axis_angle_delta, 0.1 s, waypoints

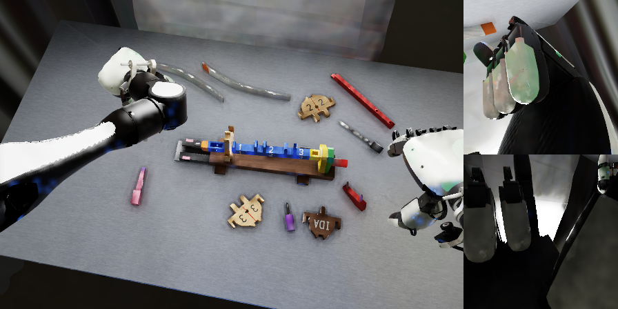R 386 -221 188, 12 51 -85, -98 -5 -17, 89, tips 35 133 69, 38 18 82, 24 77 -1, 40 74 -13, 55 71 -26. L 592 249 71, 59 -28 -75, 43 90 0, 49, tips 18 -110 85, 21 -38 91, 15 -74 13, 32 -73 3, 49 -72 -7. Camera 152 16 750, 40 6 -92, 14 -99 0

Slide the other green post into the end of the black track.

right position: 0.0 0.0 0.0; rotation: 0.95 -0.09 -0.29 0.1; gripper: 9.4; thumb: 0.0 -0.1 0.0; index: 0.0 0.1 0.0; ring: 0.0 0.0 0.0
left position: 0.4 -0.6 -2.2; rotation: 0.71 0.28 0.65 0.8; gripper: 5.4; thumb: 0.0 0.1 0.0; index: 0.0 -0.1 0.0; ring: 0.0 0.0 0.0
